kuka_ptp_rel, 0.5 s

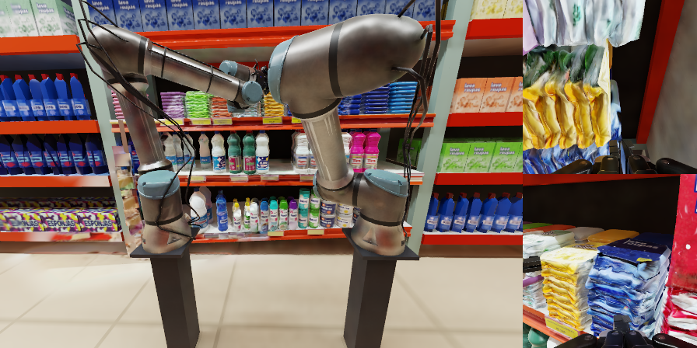R joints 54 -132 116 -124 -32 -215, 428 -218 152, 83 45 -34, 47 -88 0, 0. L joints 30 -98 113 -195 -67 90, 486 -25 161, 79 -61 0, 0 0 100, 6. Camera -564 2 -49, 97 4 -25, 4 -100 -2

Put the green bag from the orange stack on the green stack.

R: GRIP(0.5)
L: PTP_REL {A1 0.07, A2 0.06, A3 -0.15, A4 0.36, A5 -0.07, A6 0.24}
L: GRIP(26.4)
